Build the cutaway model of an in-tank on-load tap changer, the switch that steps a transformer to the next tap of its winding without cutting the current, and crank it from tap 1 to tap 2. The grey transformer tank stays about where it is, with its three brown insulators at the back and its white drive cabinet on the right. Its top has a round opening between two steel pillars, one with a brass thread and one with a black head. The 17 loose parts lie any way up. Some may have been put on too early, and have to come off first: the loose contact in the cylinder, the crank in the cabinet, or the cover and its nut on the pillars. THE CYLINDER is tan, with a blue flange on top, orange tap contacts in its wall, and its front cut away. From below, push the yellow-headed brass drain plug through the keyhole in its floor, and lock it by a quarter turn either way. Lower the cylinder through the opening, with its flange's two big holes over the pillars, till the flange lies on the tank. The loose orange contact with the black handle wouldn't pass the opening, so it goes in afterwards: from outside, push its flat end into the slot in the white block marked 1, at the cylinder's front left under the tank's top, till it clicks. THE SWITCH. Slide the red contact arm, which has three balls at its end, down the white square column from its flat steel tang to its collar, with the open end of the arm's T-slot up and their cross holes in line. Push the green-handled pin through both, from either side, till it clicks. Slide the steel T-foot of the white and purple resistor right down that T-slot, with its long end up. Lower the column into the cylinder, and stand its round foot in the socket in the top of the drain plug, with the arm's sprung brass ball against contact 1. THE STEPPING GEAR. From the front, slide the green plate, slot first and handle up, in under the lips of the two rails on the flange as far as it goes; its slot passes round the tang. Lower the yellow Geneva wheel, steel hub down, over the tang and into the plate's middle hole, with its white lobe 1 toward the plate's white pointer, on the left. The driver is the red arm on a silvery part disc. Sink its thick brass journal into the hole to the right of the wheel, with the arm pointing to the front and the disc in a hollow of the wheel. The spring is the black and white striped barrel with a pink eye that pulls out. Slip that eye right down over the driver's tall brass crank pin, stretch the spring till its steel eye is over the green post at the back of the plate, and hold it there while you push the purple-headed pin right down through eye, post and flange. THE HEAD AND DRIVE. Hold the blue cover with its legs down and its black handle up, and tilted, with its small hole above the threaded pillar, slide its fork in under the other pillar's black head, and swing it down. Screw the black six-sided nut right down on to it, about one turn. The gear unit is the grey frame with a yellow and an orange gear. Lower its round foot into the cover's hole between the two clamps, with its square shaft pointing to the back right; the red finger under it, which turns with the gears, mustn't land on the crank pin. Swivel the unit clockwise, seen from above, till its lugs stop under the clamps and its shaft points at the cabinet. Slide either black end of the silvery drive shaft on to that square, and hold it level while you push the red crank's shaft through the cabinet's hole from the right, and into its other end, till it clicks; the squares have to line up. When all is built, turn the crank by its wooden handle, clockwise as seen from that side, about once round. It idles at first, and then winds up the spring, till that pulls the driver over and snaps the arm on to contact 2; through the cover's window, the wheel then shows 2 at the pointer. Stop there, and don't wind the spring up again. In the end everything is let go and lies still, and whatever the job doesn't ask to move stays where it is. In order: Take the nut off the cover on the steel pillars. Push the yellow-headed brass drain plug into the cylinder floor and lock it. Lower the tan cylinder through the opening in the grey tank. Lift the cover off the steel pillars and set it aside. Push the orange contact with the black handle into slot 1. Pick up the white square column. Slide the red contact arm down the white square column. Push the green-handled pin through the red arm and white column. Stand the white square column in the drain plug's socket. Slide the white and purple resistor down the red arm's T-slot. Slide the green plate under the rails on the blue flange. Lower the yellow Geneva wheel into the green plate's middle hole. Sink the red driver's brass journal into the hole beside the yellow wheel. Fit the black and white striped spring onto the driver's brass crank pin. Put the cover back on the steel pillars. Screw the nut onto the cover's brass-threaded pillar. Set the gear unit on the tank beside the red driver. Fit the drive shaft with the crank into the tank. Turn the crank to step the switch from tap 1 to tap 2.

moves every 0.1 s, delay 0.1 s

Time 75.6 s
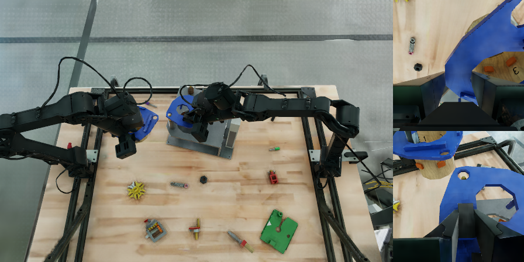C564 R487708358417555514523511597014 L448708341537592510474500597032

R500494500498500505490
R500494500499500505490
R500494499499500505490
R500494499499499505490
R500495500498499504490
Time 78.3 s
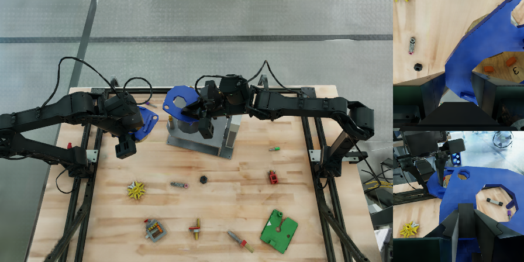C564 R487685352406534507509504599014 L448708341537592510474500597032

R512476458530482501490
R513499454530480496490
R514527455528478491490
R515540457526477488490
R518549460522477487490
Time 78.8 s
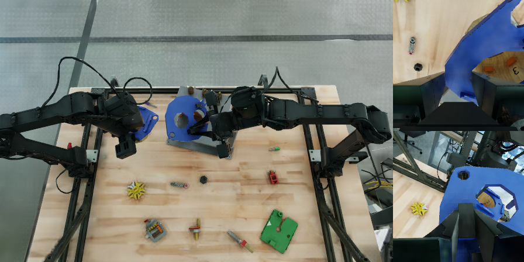C564 R494682330408538489472458586014 L448708341537592510474500597032

R520553463520477487490
R524554466517478487490
R526555468516478486490
R530554470514477487490
R533552470513476487490
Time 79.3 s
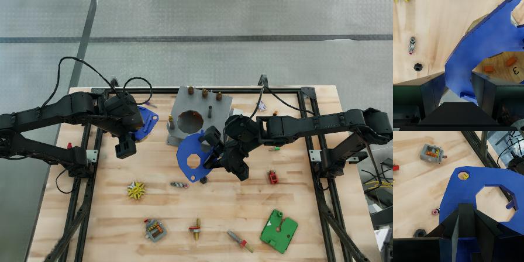C564 R507708313428563471432447551014 L448708341537592510474500597032

R537551473512476488490
R540548473511475489490
R545546476509474489490
R548543476509473489490
R539539482506479491490
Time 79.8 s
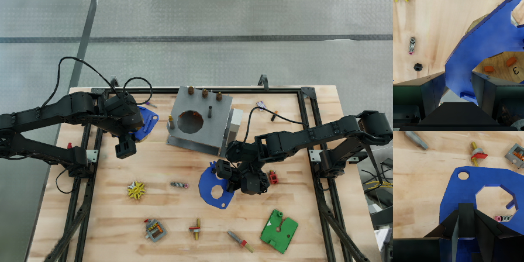C564 R528731300459581459410458506014 L448708341537592510474500597032

R528536487504485494490
R513527494501493497490
R504519498
R499508500
R500503500
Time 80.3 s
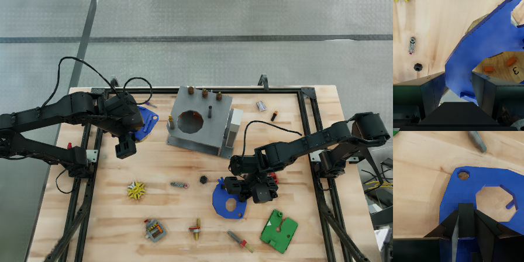C564 R538745296473586456407464488014 L448708341537592510474500597032

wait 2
R500502500
R500504500
R501505499
R500504499
R500504500
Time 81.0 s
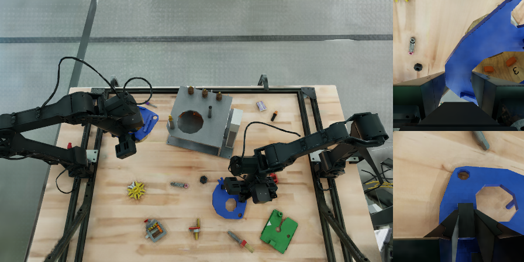C564 R538746296473585456407464488014 L448708341537592510474500597032

R500504500
R501506500
R500504500
R500502500
R500500500
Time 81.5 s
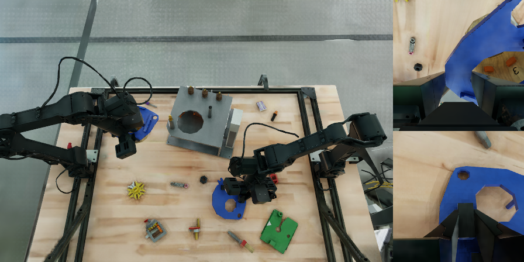C564 R538748296472585456408464488014 L448708341537592510474500597032

hold
hold
hold
hold
R500500500500500500514
R500500499500500500510
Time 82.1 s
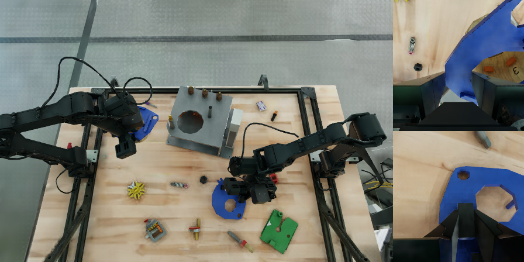C564 R538748296473585456407464488014 L448708341537592510474500597032

R500500500500500500508
hold
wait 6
R502495502 L505493503500499498490
R504491505 L511485507501497496490
R503481512500502501540 L519474511501495492490
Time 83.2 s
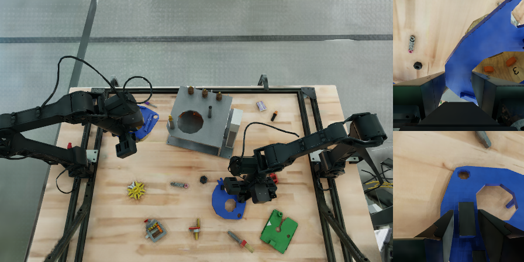C564 R538747297473585456407464488024 L449706341538592510474500596032

R503475518500505501540 L523467513502494490490
R488469527500518501540 L525463516502493488490
R475466534499530502523 L524463516502493488490
R471464539497537504512 L525463516502493488490
R473464540496536505500 L525463515502494489490
